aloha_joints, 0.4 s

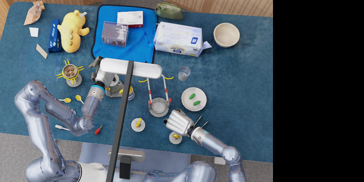R joints -16 -101 71 -107 108 43 69, 274 -189 77, 3 -4 -100, 36 93 -2, 66, tips -20 86 131, -31 144 139, -27 82 75, -44 82 67, -61 88 57. L joints -67 -82 -15 -122 13 89 121, 444 174 180, 20 28 -94, 83 -56 1, 29, tips 32 93 114, 58 124 134, 54 83 87, 90 89 99, 80 91 59. Camera -82 -48 1505, 32 3 -95, 11 -99 0
[-1.168, -1.437, -0.259, -2.125, 0.234, 1.554, 2.105, 0.28, 0.032, 0.093, 0.114, 0.058, 0.124, 0.134, 0.054, 0.083, 0.087, 0.090, 0.089, 0.099, 0.080, 0.091, 0.059, -0.280, -1.758, 1.243, -1.876, 1.884, 0.759, 1.196, 0.62, -0.020, 0.086, 0.131, -0.031, 0.144, 0.139, -0.027, 0.082, 0.075, -0.044, 0.082, 0.067, -0.061, 0.088, 0.057]

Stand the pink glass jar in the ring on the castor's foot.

[-1.168, -1.437, -0.259, -2.125, 0.234, 1.554, 2.105, 0.32, 0.032, 0.094, 0.114, 0.058, 0.123, 0.134, 0.054, 0.083, 0.087, 0.090, 0.089, 0.099, 0.080, 0.091, 0.059, -0.191, -1.698, 1.207, -1.918, 1.754, 0.575, 1.582, 0.68, -0.020, 0.086, 0.131, -0.031, 0.144, 0.139, -0.027, 0.082, 0.075, -0.044, 0.082, 0.067, -0.061, 0.088, 0.057]
